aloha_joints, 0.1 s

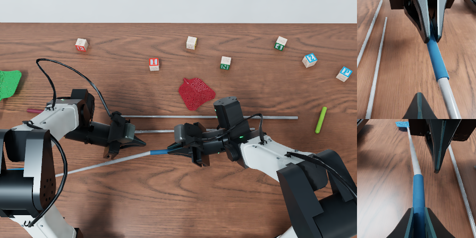R joints 23 98 42 5 -60 -50, 258 15 117, -5 92 -38, 100 7 3, 12. L joints -1 108 58 -51 65 101, 279 100 107, -7 -90 -44, -100 8 1, 0. Camera 3 -16 893, 41 2 -91, 1 -100 -2
[-0.019, 1.880, 1.017, -0.894, 1.129, 1.758, 0.00, 0.410, 1.709, 0.731, 0.081, -1.055, -0.864, 0.13]

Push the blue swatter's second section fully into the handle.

[0.020, 1.889, 1.044, -0.989, 1.110, 1.847, 0.20, 0.402, 1.712, 0.733, 0.085, -1.029, -0.861, 0.07]
